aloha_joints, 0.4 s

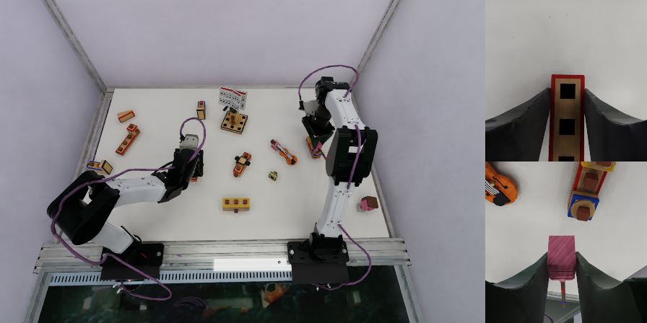R joints -4 121 105 -74 -2 -25, 376 -339 102, 2 3 -100, 36 -93 -2, 24. L joints -41 89 33 21 -28 -18, 326 115 58, 85 -11 -51, -13 -99 0, 31. Camera -154 -36 928, 48 -3 -88, -2 -100 2
[-0.713, 1.553, 0.578, 0.359, -0.494, -0.314, 0.35, -0.065, 2.105, 1.835, -1.291, -0.031, -0.429, 0.27]

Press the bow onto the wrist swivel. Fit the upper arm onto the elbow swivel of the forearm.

[-0.713, 1.553, 0.578, 0.359, -0.494, -0.314, 0.00, -0.108, 2.188, 1.940, -1.328, -0.010, -0.293, 0.00]
